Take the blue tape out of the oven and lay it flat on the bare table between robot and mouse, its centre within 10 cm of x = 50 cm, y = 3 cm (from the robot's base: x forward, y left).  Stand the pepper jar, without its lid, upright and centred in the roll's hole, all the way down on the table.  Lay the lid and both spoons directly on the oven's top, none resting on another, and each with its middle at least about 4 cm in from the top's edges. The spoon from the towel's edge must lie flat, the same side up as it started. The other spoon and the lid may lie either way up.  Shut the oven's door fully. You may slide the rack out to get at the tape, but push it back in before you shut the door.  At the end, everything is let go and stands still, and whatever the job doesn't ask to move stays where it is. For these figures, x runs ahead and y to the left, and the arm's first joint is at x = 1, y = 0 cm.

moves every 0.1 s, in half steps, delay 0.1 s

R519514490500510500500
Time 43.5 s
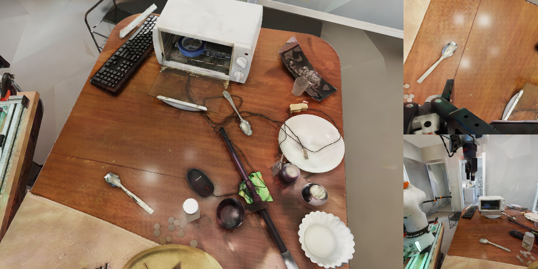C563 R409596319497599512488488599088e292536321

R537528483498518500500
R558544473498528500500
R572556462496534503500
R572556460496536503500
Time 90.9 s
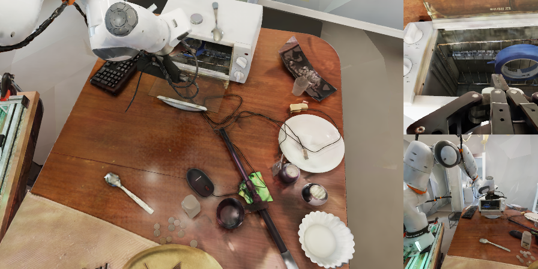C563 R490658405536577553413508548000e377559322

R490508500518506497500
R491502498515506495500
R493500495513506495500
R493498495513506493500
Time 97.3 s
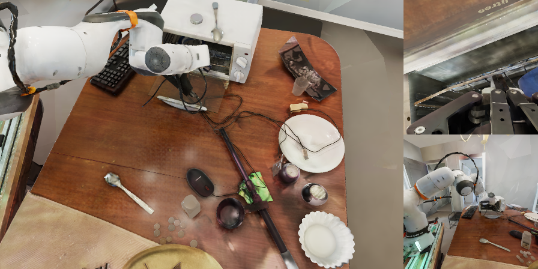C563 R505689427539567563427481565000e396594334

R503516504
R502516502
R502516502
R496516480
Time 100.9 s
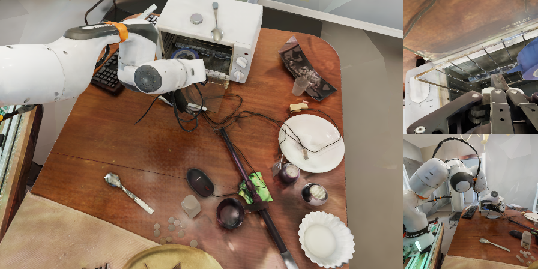C563 R500678406538567564425481563003e391582316

R460452491466468502524
R461460497462466503514
R466464502462464501526
R473464505462464501518
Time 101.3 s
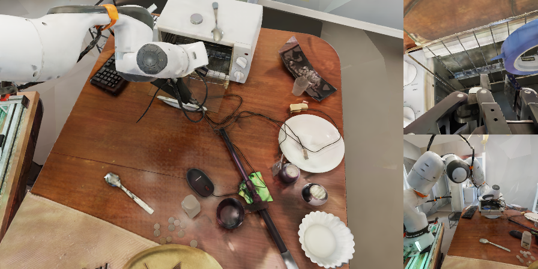C563 R496673406526576559415490551030e388573321

R479464506464464501522
R480466504464464501513
R484472503470470502518
R488476500474476501509
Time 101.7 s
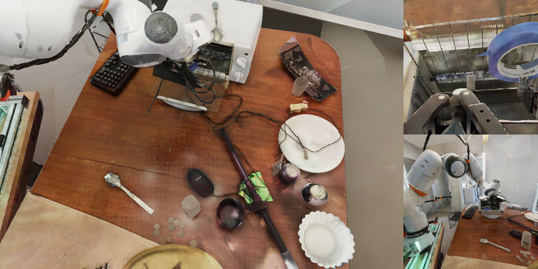C563 R493669408516586549406498534053e385569327

R491484498482486501506
R495490495488494502500
R495492495494498501500
R495494495
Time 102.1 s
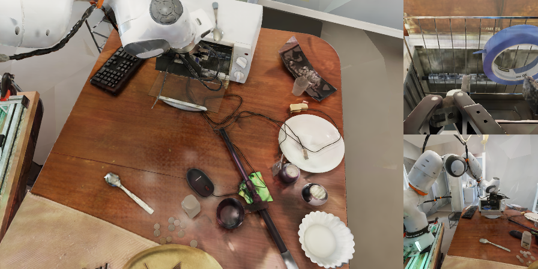C563 R493668409513588545404500529059e385569330

R495494495
R495492495
R495492495
R495492497
R495492497
R493492497
R493494497
R493494497
R493494497
R493494497
R493494497
R495494497
R495494497
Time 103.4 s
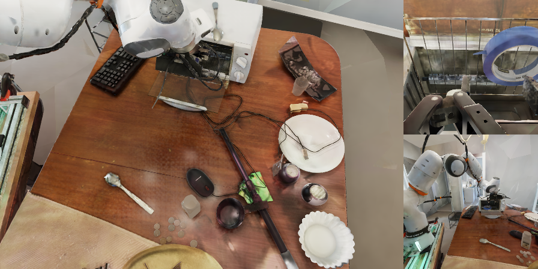C563 R492667408513589544404500528059e385569330

R496496499
hold
hold
R498502498
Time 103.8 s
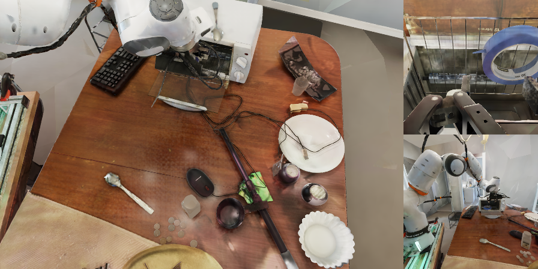C563 R492667408513589544404500529059e385569331

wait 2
R502522510
R504540522504500499500
R508560533
R516574540508502498500
R523562534507502497500
R531554533507502495500
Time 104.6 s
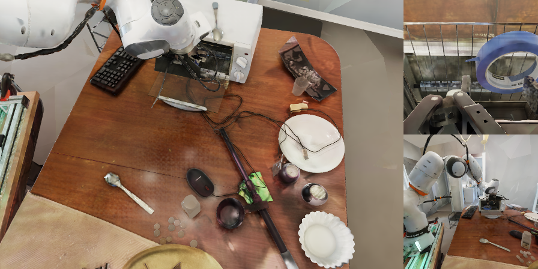C563 R490675411511589544404498528059e386571332

R534546530507502493500
R534540530507502493500
R532538528507502493500
R529530525507502493500
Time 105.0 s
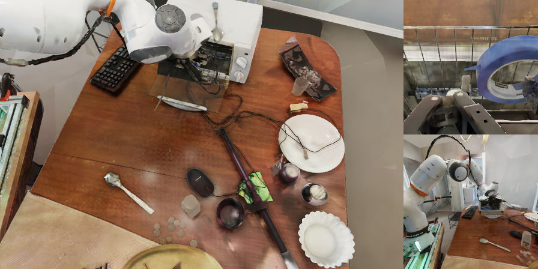C563 R491680414511589544404498528059e388576334

R528528521505502493500
R528526519505502495500
R528526519505502495500
R528528521505502495500
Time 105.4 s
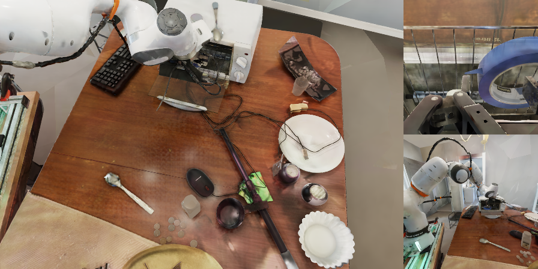C563 R492683416511589545404498528059e390578335

R527528521505502495500
R527530521505502495500
R526526519505502493500
R525520515505504493500
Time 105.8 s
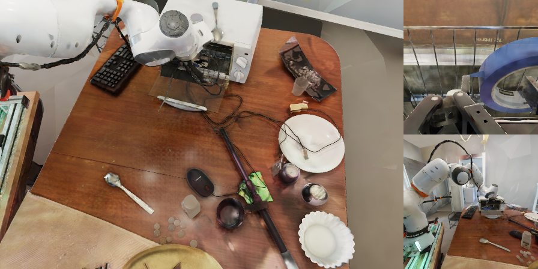C563 R492685417511589545404498527059e391580336

R525516512505504493500
R522512510505504495500
R522510510505504495500
R522510510505504495500
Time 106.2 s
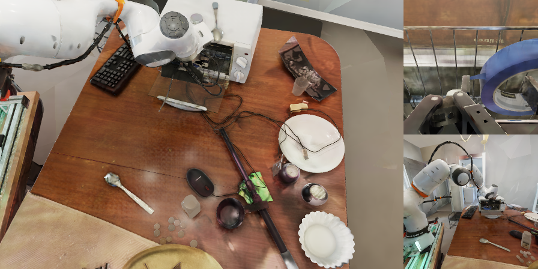C563 R493686418511589545404498528059e391581336

R522510510505504495500
R520510508505502495500
R520510508505502495500
R518510509503502495500
R516508509
R514506510
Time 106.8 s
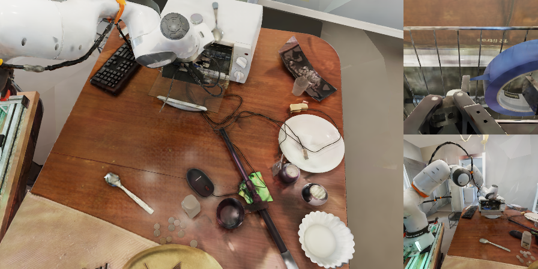C563 R494686418512588545404499528059e391582336

R514506508
R513506506
R513506506
R513506506
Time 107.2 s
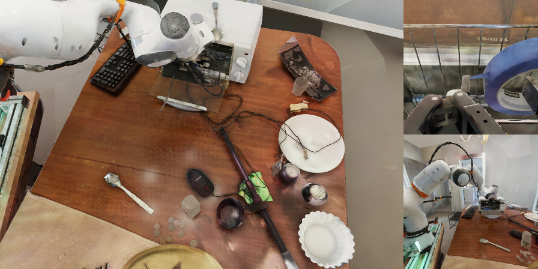C563 R494686418512588545404499528059e391582337

R511508506
R507506505
R505504503
hold
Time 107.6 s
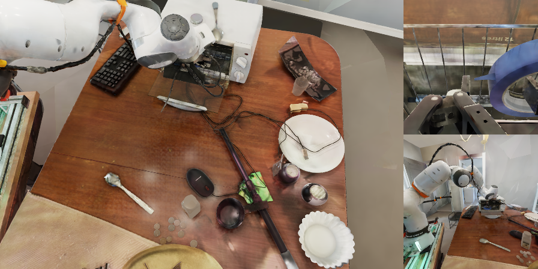C563 R495687418514588546404500529059e392583337

hold
hold
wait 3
R498498502502500500460
R498498502502500500460
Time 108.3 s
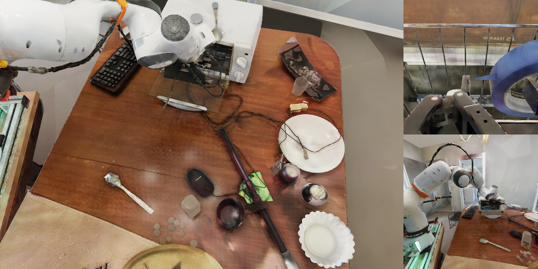C563 R496687418514588546404500529055e392584337

R498498502500500500460
R498500502500500502460
R498500500500500502465
R498500500500500502475
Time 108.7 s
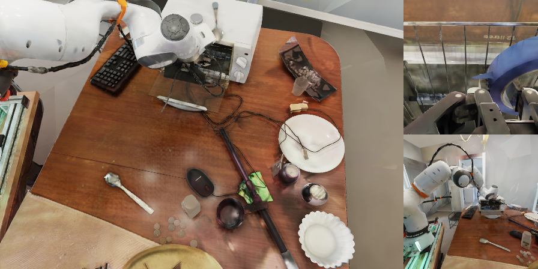C563 R496687419514588546404500529021e392584337

R498500498500500502479
R498500498500500502479
R498500498500500502479
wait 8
R496480491
R492460481
R485442456
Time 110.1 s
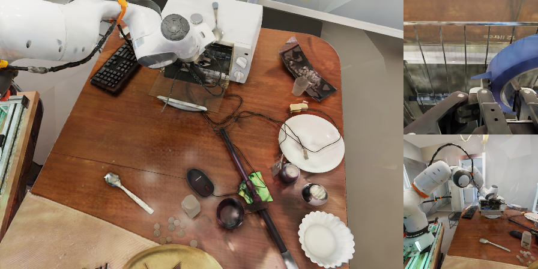C563 R496687418514588546404500529021e392583336

R475428434
R461434414
R446448400
R437462396
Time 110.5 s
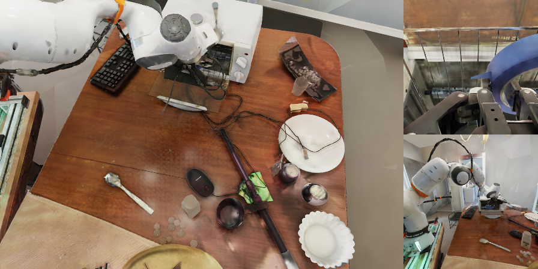C563 R497679409515587547405500531021e390578330

R441476424
R437482427498494500490
R435486427498492500490
R433486417500492498490
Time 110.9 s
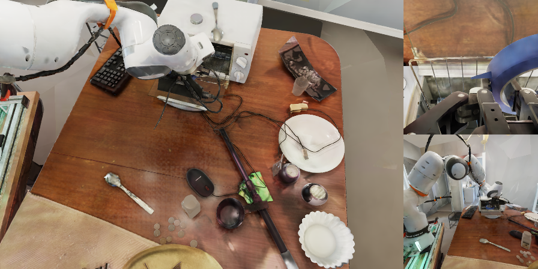C563 R492678397513587547404499529021e387571323

R446484431500494498490
R443488427497492496490
R439492426497490496490
R430498420497488496490
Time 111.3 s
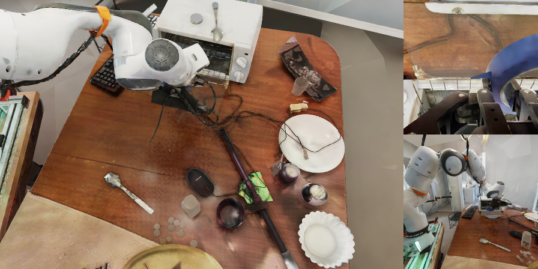C563 R488678387511587547404498526021e383567316

R441496438497490496490
R438500432498488498490
R434504433500486498490
R426508425500482498490
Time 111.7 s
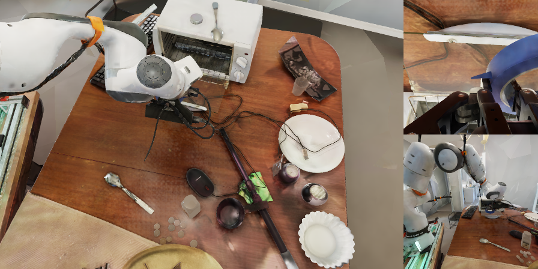C563 R483680377510587548402499522021e380565311

R436504441498486498490
R433504436498484498490
R429506436498482498490
R421508428498480498490
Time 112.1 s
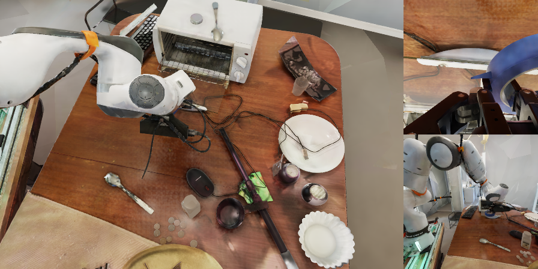C563 R477683368507587549401500515021e378563305

R434502441498486500490
R433504438498486500490
R431504436498484500490
R425508429498480498490
